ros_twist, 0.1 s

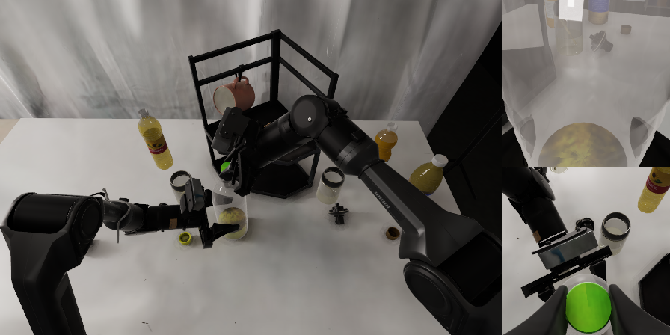R 350 76 267, 11 67 -74, 99 -15 1, 31. L 349 88 85, 27 -91 -32, -96 -28 0, 75. Camera 2 1 717, 62 5 -79, 5 -100 -3

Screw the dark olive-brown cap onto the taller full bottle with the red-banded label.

right_twist: {linear: {x: -0.002, y: 0.003, z: -0.028}, angular: {x: -0.04, y: -0.01, z: 0.02}}
right_gripper: {position: 0.028}
left_twist: {linear: {x: 0.000, y: 0.000, z: 0.000}, angular: {x: 0.00, y: 0.00, z: 0.00}}
left_gripper: {position: 0.034}
